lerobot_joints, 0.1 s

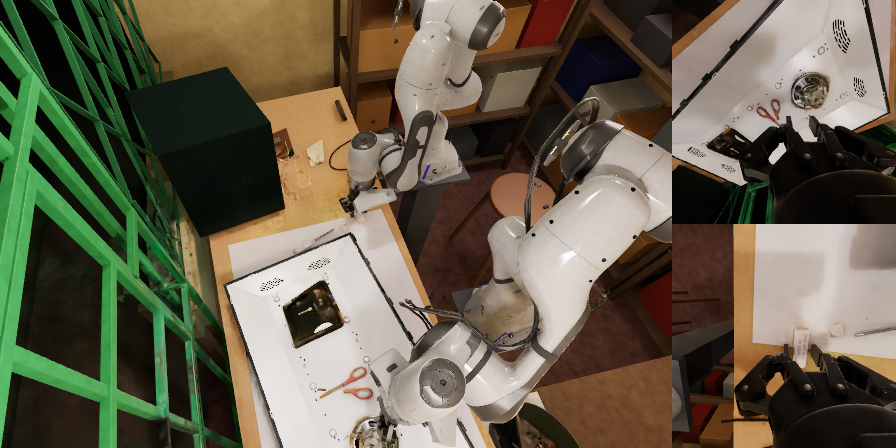R joints 89 8 -49 -167 36 170 83, 281 -145 18, 1 0 -100, 98 18 1, 46. L joints 12 -15 17 -151 -6 143 57, 396 499 194, 16 -7 -99, 42 91 0, 38. Camera 522 613 1147, -11 -54 -84, -98 21 0
{"right_j1.pos": 88.8, "right_j2.pos": 8.1, "right_j3.pos": -48.9, "right_j4.pos": -166.8, "right_j5.pos": 36.3, "right_j6.pos": 170.3, "right_j7.pos": 82.7, "right_grip.pos": 52, "left_j1.pos": 12.0, "left_j2.pos": -14.6, "left_j3.pos": 17.1, "left_j4.pos": -150.8, "left_j5.pos": -6.3, "left_j6.pos": 142.7, "left_j7.pos": 57.3, "left_grip.pos": 43}

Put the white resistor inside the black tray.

{"right_j1.pos": 86.8, "right_j2.pos": 8.6, "right_j3.pos": -46.9, "right_j4.pos": -166.3, "right_j5.pos": 38.2, "right_j6.pos": 170.0, "right_j7.pos": 80.9, "right_grip.pos": 51, "left_j1.pos": 12.0, "left_j2.pos": -14.6, "left_j3.pos": 17.1, "left_j4.pos": -150.8, "left_j5.pos": -6.3, "left_j6.pos": 142.7, "left_j7.pos": 57.3, "left_grip.pos": 43}
